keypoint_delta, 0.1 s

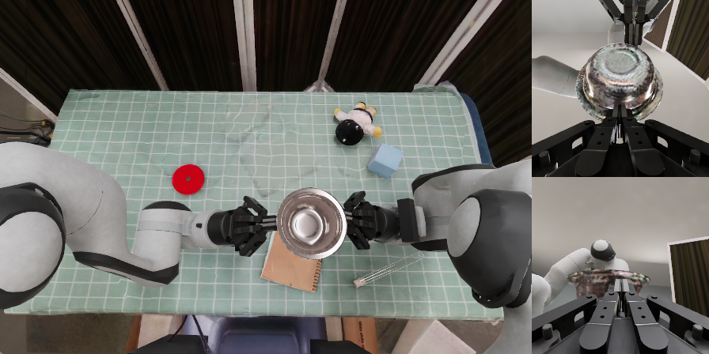R 152 560 137, -76 -65 -4, 2 -8 100, 2. L 15 550 120, 76 -65 -6, 5 -4 100, 1. Camera 826, 0 93 37, 100 0 0

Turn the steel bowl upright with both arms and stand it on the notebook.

R489491491496503515495507506 L507497503503506510505504519
